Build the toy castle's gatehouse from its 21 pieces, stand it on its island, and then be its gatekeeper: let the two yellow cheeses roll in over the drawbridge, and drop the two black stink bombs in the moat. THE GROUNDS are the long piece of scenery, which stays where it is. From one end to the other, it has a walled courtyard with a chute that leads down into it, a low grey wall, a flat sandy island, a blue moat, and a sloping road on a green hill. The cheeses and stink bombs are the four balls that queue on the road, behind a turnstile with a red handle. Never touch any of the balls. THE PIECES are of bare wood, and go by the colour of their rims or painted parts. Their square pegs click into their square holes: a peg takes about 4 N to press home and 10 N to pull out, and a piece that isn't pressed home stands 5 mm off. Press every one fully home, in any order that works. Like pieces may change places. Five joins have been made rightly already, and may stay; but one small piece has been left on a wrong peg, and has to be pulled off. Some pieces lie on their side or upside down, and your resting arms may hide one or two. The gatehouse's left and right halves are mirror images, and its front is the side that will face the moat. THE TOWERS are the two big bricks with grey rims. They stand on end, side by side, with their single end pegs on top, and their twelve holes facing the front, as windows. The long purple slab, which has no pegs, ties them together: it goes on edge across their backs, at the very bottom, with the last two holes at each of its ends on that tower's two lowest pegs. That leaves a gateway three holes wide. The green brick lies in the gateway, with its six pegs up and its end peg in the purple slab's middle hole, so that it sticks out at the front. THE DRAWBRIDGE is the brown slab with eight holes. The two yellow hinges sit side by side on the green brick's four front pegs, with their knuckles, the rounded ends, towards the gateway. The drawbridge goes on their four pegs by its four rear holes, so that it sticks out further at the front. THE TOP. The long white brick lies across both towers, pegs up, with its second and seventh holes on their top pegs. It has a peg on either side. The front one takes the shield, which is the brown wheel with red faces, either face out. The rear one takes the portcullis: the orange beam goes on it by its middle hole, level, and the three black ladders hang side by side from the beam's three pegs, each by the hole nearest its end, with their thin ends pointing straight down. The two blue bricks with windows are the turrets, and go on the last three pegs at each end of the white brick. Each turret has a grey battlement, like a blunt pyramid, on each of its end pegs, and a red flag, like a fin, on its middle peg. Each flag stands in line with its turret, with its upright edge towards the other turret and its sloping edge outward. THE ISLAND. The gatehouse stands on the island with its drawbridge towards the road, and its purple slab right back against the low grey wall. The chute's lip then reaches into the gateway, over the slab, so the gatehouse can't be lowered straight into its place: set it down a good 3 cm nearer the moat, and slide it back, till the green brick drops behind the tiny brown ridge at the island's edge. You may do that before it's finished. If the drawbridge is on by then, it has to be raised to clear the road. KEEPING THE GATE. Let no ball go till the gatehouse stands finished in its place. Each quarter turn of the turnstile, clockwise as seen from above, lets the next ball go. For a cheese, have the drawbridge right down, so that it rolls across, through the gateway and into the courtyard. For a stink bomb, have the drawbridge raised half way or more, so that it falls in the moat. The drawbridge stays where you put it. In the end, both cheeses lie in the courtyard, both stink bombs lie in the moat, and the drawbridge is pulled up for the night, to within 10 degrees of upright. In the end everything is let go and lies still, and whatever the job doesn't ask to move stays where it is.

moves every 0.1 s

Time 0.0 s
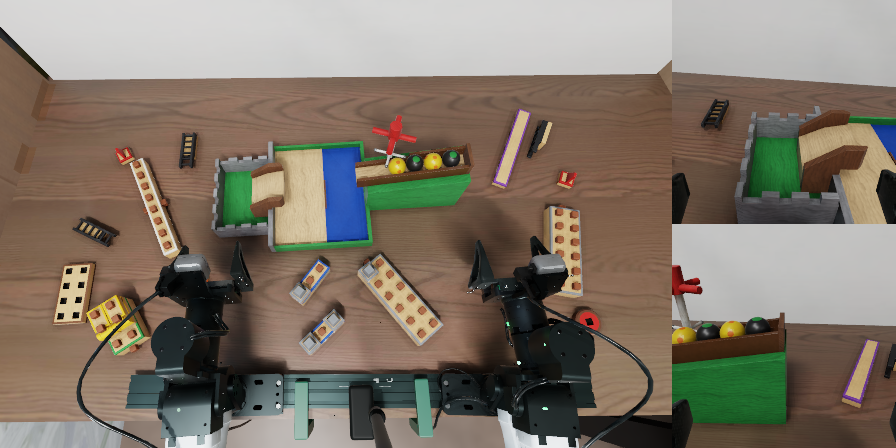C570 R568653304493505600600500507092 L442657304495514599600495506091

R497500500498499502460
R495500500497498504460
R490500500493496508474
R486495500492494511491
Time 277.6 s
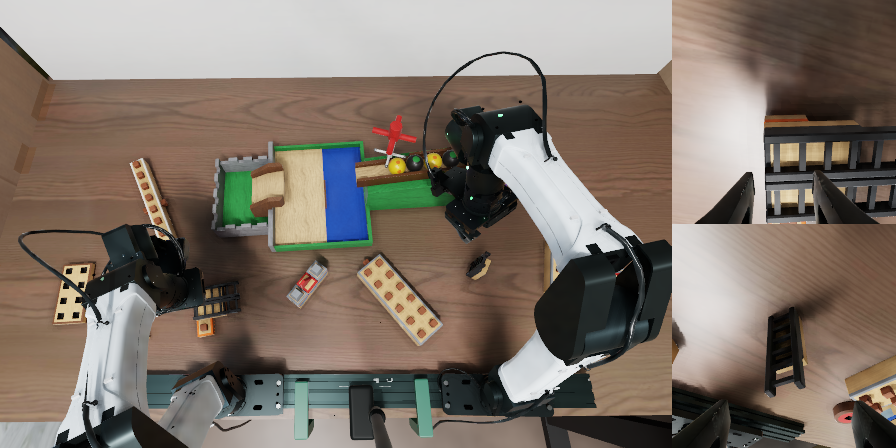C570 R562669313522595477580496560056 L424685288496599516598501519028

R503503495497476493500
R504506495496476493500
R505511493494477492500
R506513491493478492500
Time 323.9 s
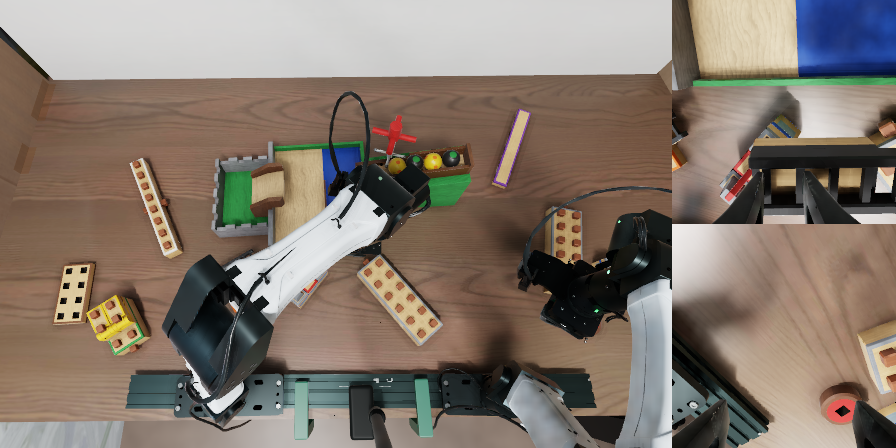C570 R591669279500600500559500581057 L494669308468594513595532503019

L450487495509482506490
L465487498509486504490
L466489497508486504490
L462493493508486505490
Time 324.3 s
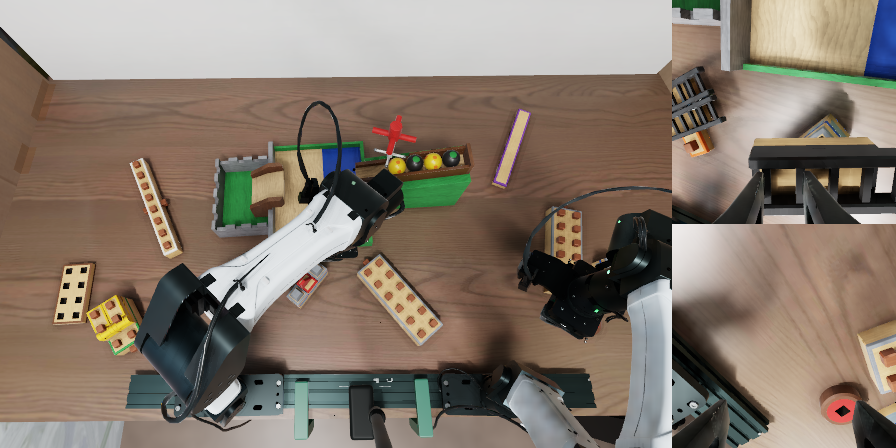C570 R591669279500600500559500581057 L482670305461592511592537516019

L455495490508484505490
L467492495508488504490
L469495494508488503490
L467499491507487503490
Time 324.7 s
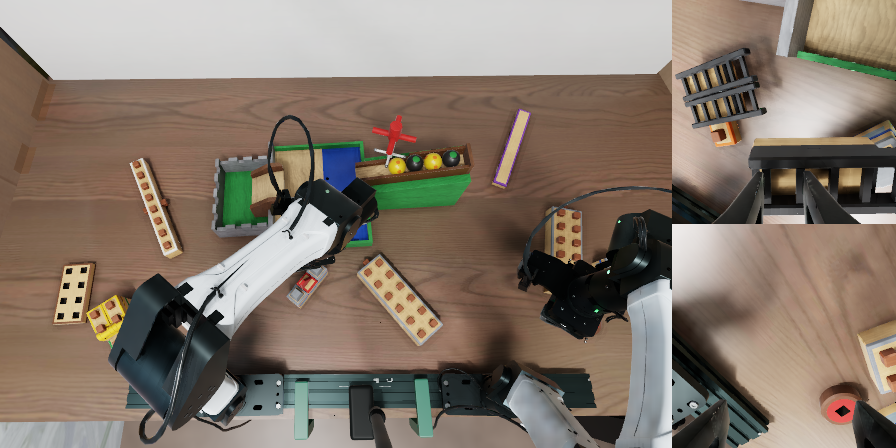C570 R591669279500600500559500581057 L471672301456590506587541526019

L460502486506485504490
L471498492507488503490
L474502490506489502490
L474507488505489501490
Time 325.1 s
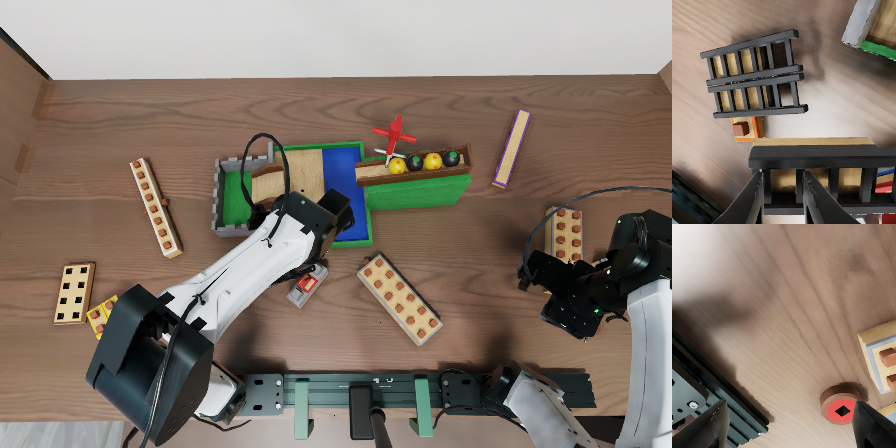C570 R591669279500600500559500581057 L462676296453588501583543536019

L471509485503488502490
L478504489503491501490
L485504492503492499490
L489505493502493498490
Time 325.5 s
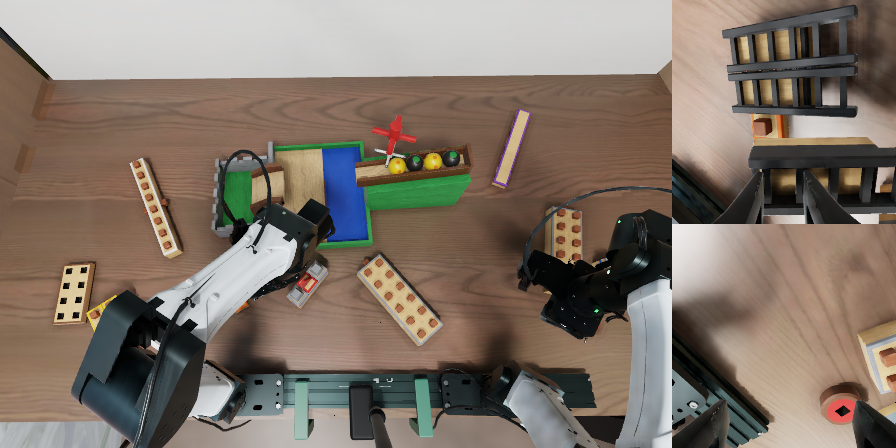C570 R591669279500600500559500581057 L455680291452588496579545542019

L490506492501494498490
L492505493501495498490
L494502495502495498490
L496498498502496498490
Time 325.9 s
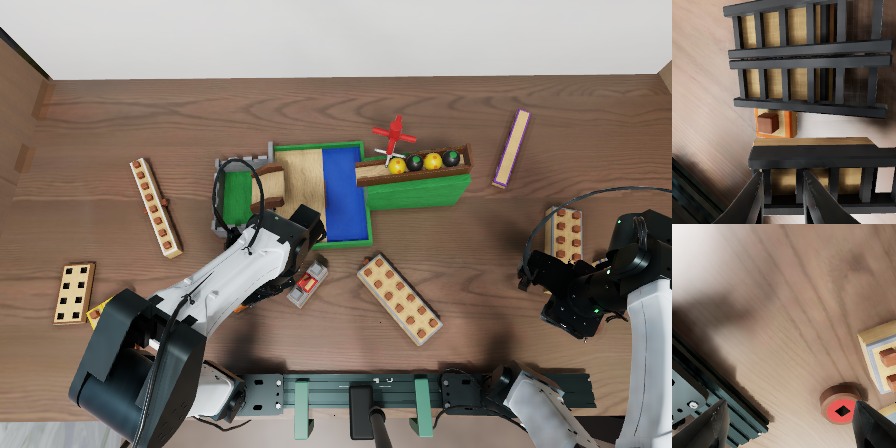C570 R591669279500600500559500581057 L453684288454588491578545544019

L496498500503497499490
L496500500504498499490
L495501499503498499490
L495501499503499500490
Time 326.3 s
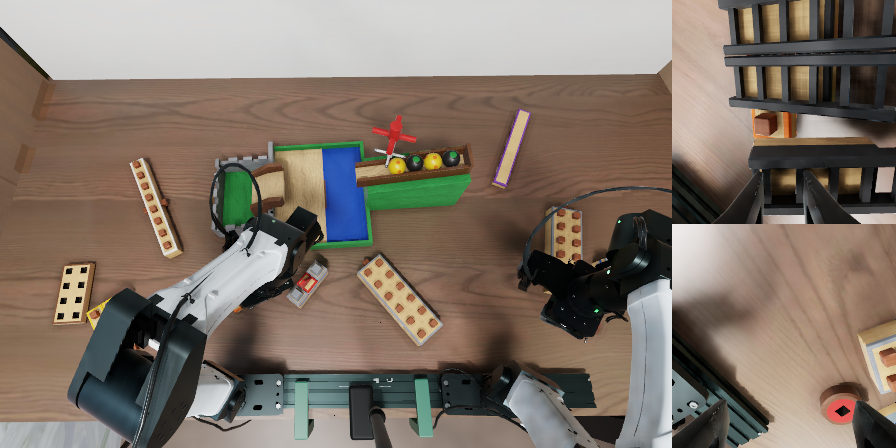C570 R591669279500600500559500581057 L453686287455589491578544545019

L495500501503499500490
L496497502503499500490
L497495502503499500490
L498495502503499500490
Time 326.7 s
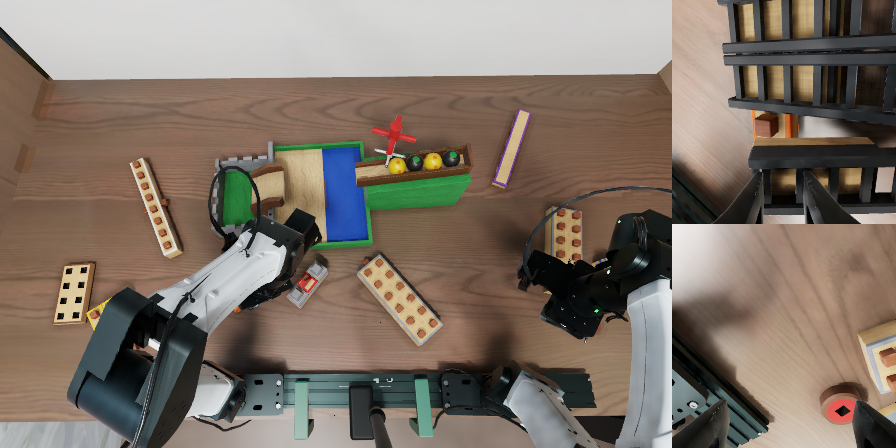C570 R591669279500600500559500581057 L452687287455589490578544545019

L498495502503500500490
L498495503503500500490
L498494503503499500490
L498494503503499500490
L498494503503499500490
L498494504504499500490
L498495504504499500490
L498494504504499500490
L498494503503499500490
L498494503503499500490
L498494503503499500490
L498494504504499500490
L498494504504499500490
L498494504503499500490
L498494503503499500490
L498494504504499500490
L498494504504499500490
L498494504503499500490
L498494503503499500490
L498494504504499500490
L498494504504500500490
L498494504504500500490
L498494503503500500490
L498494503503499500490
L498494503503499500490
L498494503504499500490
L499494504504499500490
L497490506503499500490
L495486508504499500490
L496486509504499500490
L498486509504500500490
L500490508505500500490
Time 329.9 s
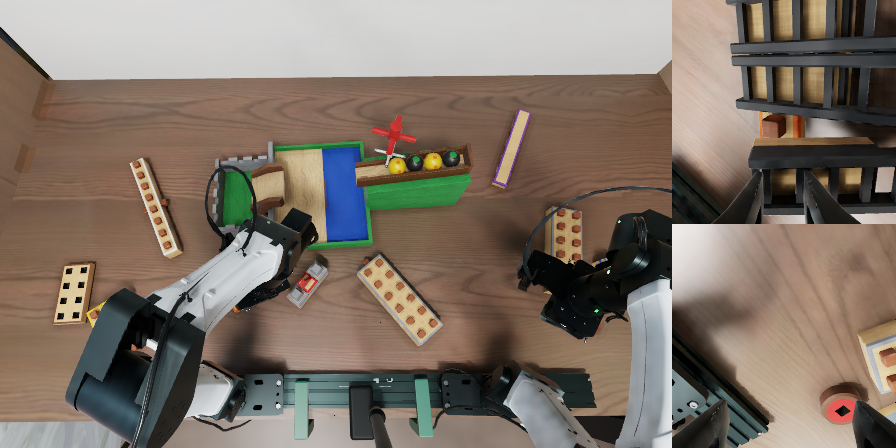C570 R591669279500600500559500581057 L451687286455589489577545545019

L502493507505500499490
L502494506505500500490
L502496505505500500490
L501495505505500500490
L501495504504500500490
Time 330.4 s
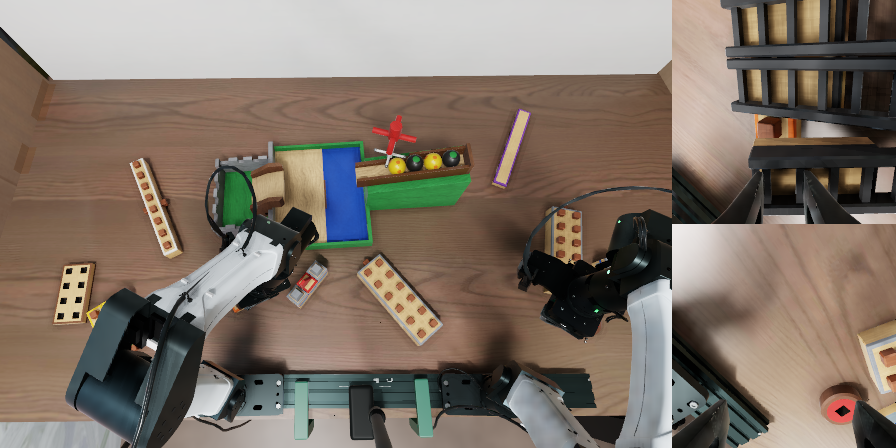C570 R591669279500600500559500581057 L451687287456589490578544546019

L500495502503500500490
L500495502503499500490
L500495502504499500490
L500495503504499500490
L500494502503500500490
L500494503503500500490
L500494503504500500490
L500494503504499500490
L500494503504499500490
L500494503504499500490
L500494503504500500490
L500494503504500500490
L500495503503500501490
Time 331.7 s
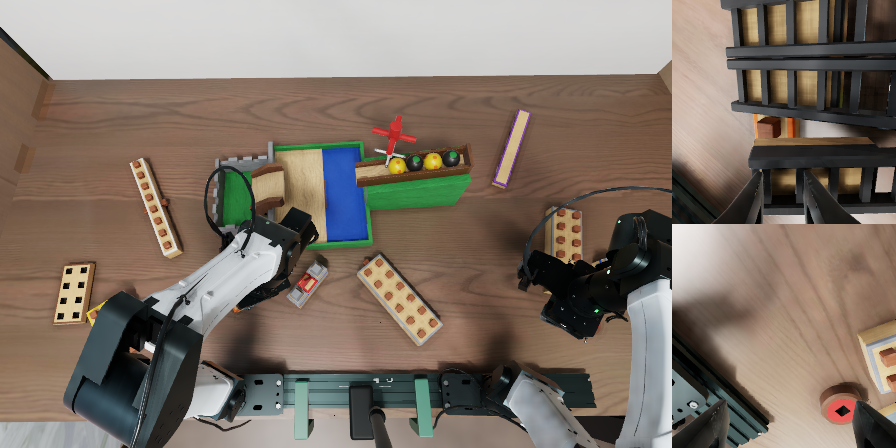C570 R591669279500600500559500581057 L451687287456589491578543546019

L500496502
L500496502
L500496502
L500496502
L500496502
L499496502
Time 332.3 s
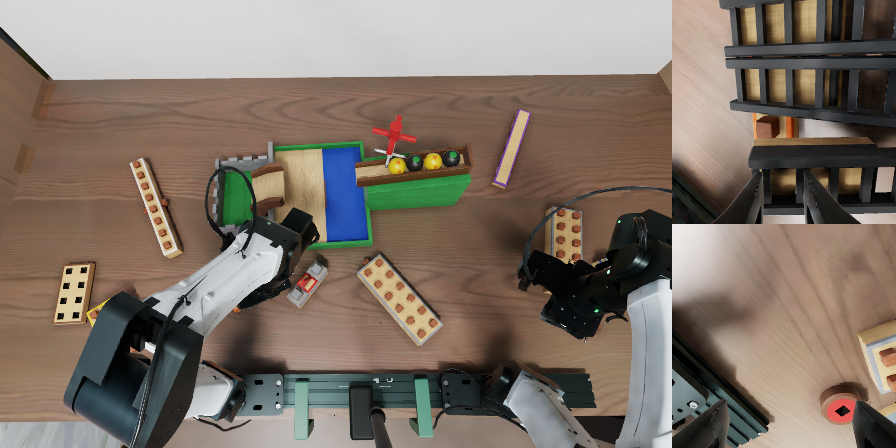C570 R591669279500600500559500581057 L452687287456589491578543546019

L499496502
L499497502
L499497502
L499497502
L499497502
L499497502
L499498502
